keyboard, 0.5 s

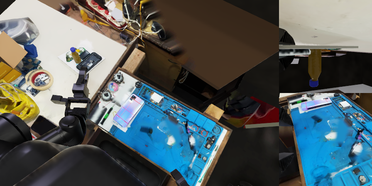R 142 745 -112, -35 77 53, 42 64 -64, 53. L -276 818 370, 3 16 99, 1 -99 16, 18. Camera 856, 0 96 29, 100 0 0

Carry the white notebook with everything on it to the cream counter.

R> x1 L> d1 r4 w7 k5 z32
